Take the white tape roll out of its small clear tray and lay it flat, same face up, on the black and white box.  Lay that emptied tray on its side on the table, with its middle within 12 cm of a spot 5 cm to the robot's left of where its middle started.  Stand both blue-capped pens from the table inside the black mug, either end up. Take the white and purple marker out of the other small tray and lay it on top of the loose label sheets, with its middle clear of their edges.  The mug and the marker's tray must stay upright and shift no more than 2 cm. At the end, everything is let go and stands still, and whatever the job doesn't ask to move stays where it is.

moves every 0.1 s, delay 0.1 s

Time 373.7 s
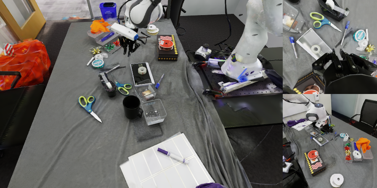C552 R479644434479597489416488553027e583512412

R447539503481514503500
R459535497486510503500
R471525494490506502500
R480515493493504502500
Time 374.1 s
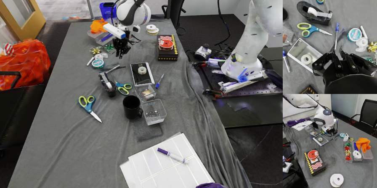C552 R466652438474594476427497568027e572524420

R486508494494502502500
R490504496495502502500
R492504497495502502500
R493505498495502501500
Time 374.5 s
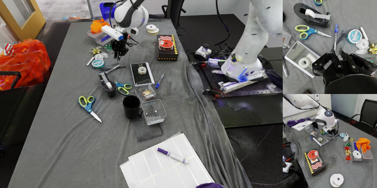C552 R462654437473593475428498570027e570527420

R495506499496501501500
R496505500
R497503500
R499501499
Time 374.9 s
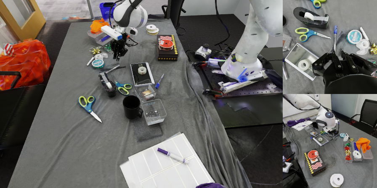C552 R461655437472592472430501571027e569529422

hold
hold
hold
hold
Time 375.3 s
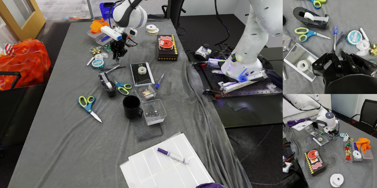C552 R460656437472591471429500571027e569529422

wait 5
R501502499500501500505
R500505498500502500505
R498513495500503500505
R496521492501503500500
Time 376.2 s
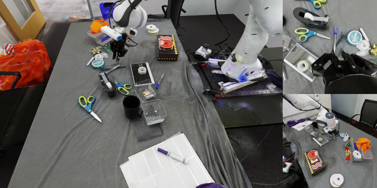C552 R460656437472591471429501571032e569529422

R494530490501503500500
R490535490502504500500
R487534493502503501500
R485531495502503501500
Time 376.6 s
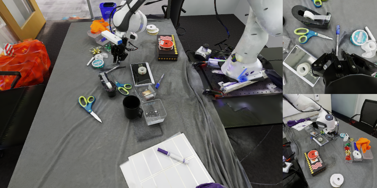C552 R461662433472591470430503571034e567532421

R484525498502503501500
R485520500502503501500
R486514501502503502500
R488511501502503502500
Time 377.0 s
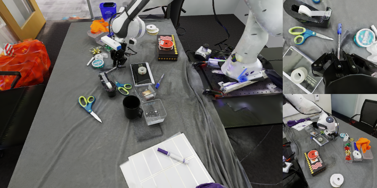C552 R459668431473591470430503571034e565537421

R490508501502503502500
R491507502502503501500
R492506502502503501500
R492505502502503501500
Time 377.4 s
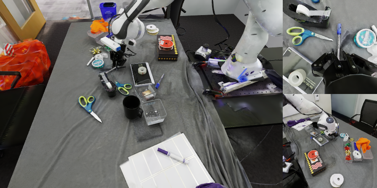C552 R459669431472591470430502572034e564538421

R493506502502503501466
R493506502502503501466
R494506502502502501470
R496505501501502500480
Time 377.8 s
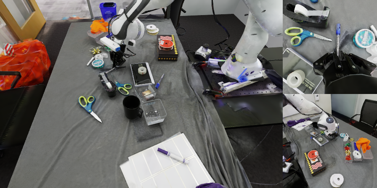C552 R457669431471591471431501572015e564539421

R498503500501501500489
R500503501501501500489
R501503501501500500489
R501503501
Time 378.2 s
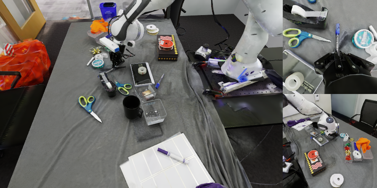C552 R456670431470591472432500573011e563540420

R502503501
R502503501
R502503501
R502503501
R502503501
R502503501
R502503501
R502499501
R503495502
R505482503
R507468503
R509446503
R512425501
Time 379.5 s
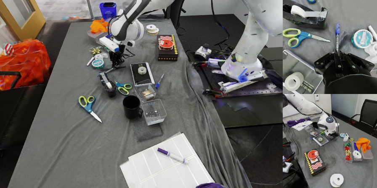C552 R456668432470591473432499574011e564538420

R517406495501498498490
R523396488501497497490
R528393484505495496490
R531395481509494496490
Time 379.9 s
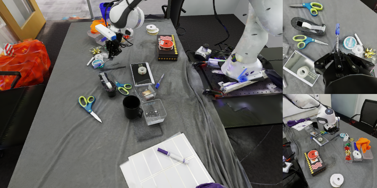C552 R453651433468591475432496574011e568530418

R533399480514492495490
R534403480518490495490
R534406480522488494490
R534408481524487493490
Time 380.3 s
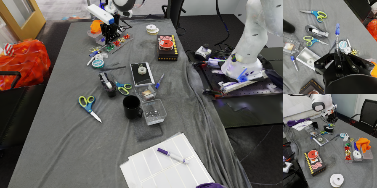C552 R455619427470595489426484565011e581514410

R535411479525487492490
R535413478525488492490
R535417473525488491490
R535420469526489490490
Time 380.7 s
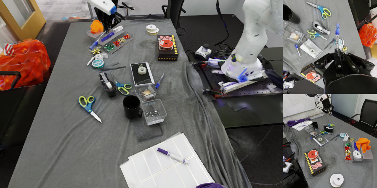C552 R460595418475596511416473547011e592505404

R536430461526489489490
R536439456527489489490
R537455449527489488490
R538467445528490488490
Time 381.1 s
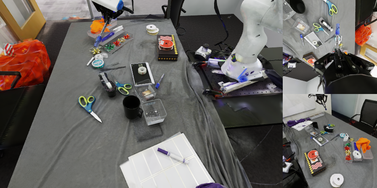C552 R466578404479593529409470530011e598502399

R538483442528490487490
R535495441528491487490
R531510445529491486490
R527521449529492486490
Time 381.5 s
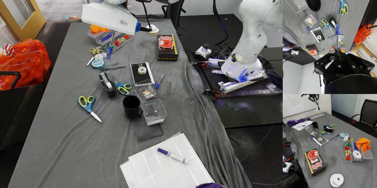C552 R477573382484585550403476510011e600504390

R522533457528493486490
R518541463527494486490
R514549471523496487490
R511554477520497489490
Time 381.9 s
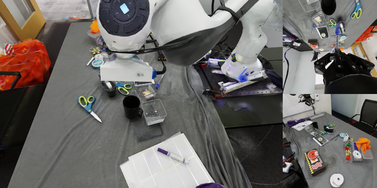C552 R486589361489570570401490494011e595516373

R507551485515498492490
R505545491511499494490
R503528498507501497490
R501513501504502498490
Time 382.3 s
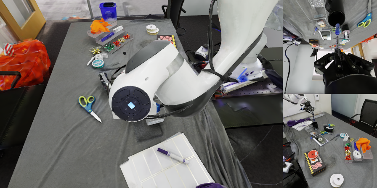C552 R489611354491561579401499489011e590529363

R500497504502502499490
R500487504
R501483505
R502483506
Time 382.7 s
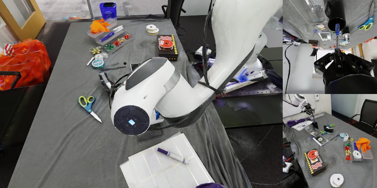C552 R489616352491559580401500489011e588534361

R503484507
R503485508
R503486508
R503488506
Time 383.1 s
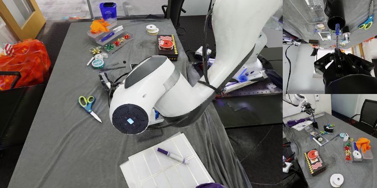C552 R489615353491559580401499489011e588534361

R503492504
R502495502
R502498500
hold
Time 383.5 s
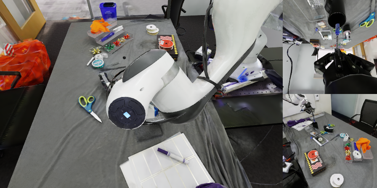C552 R489612354493559580400500492011e588533362

R501502501
R500502502
R500501502
R500501502
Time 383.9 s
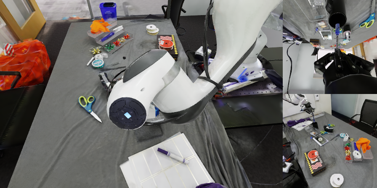C552 R489612354493559580400501491011e588533362

hold
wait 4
R499504500
R499508500
R499519499
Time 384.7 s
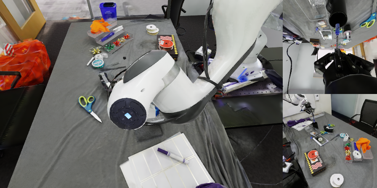C552 R490612354493559581400501491011e588533362

R499529499
R498539498
R498547497
R498551496
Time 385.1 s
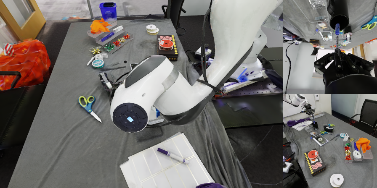C552 R490618355493558581401503490011e587534361

R497552496
R497549496499502502490
R497545496499502502490
R496537495498502502490
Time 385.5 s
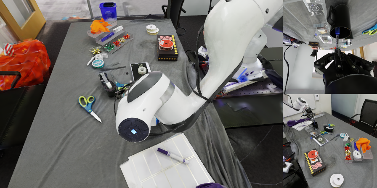C552 R491630355492557582401503489011e586539359

R496530494497502502490
R495522493497503503490
R495517493497503503490
R495513493497503502490
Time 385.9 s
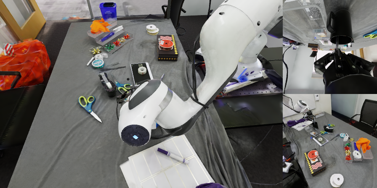C552 R491637356492557582401503488011e585542359

R495512493497503502490
R495511493497503502515
R496512493497503502515
R496512493497503502515
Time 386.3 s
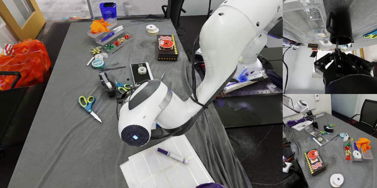C552 R491637356492557582401502488015e585543358

R496511493497502501506
R497508495
R498504497
R499500498
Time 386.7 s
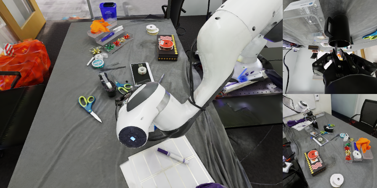C552 R490640355493558581400501490026e584545358

hold
R501498500
R501498501
R502499501
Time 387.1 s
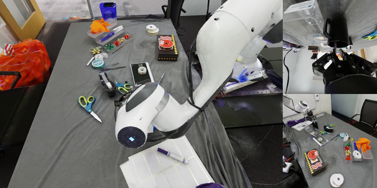C552 R489640354493559580400501490026e584545358

R502499501
R502499501
R502499501
R502499501
R502499501
R502497501
R502496500
R502489497
R502482494
R504469489
R506457486500500500500
R513449492496501501500
R518444500492502502500
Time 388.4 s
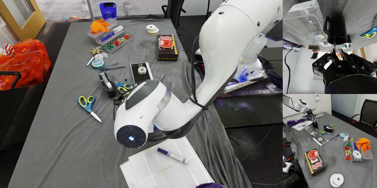C552 R489634351492560580400499491026e585542359

R530449522486504503500
R541456542481506504500
R550470561475507506500
R559481574472508506500
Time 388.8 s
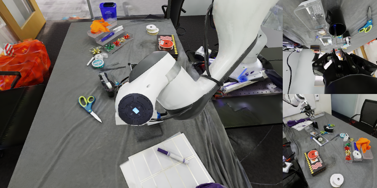C552 R492620354491569572400493494026e591526366

R569493583470509505500
R581507589470510503500
R589522590471510501500
R591531587470510500500
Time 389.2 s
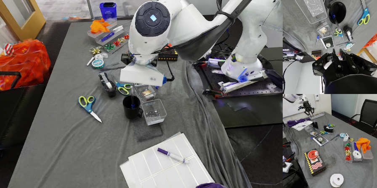C552 R497610370488584553401484504026e602504385

R585536577469511501506
R572533566468511503506
R560537555468510503500
R552544548468509503500
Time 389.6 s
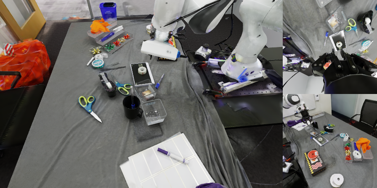C552 R518621397493595530403487522032e617493408

R542555538469509503500
R534564532471509502500
R523565524478507502500
R514567518483506502500e438520454
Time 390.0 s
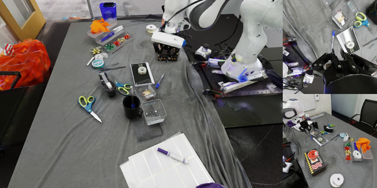C552 R531635410494600497407495536032e622492417

R506560514489504502500e437522452
R502555513494502501500e440524456
R498542512e451521465
R494529511
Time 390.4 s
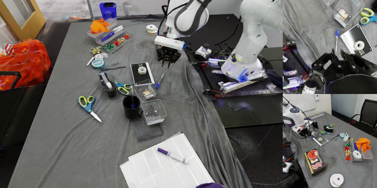C552 R537649412492598480410501543032e611495409

R491515509
R491506505
R492501504
R494500504
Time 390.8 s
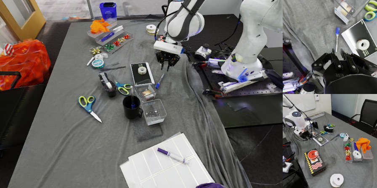C552 R536654413493598481409502542032e604499403

R496500504
R498501503
R499501502
hold
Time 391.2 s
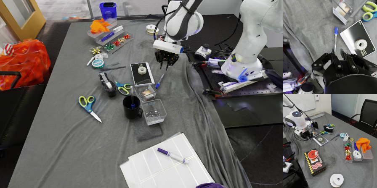C552 R535654415492598481409500542032e603499403

hold
hold
hold
hold
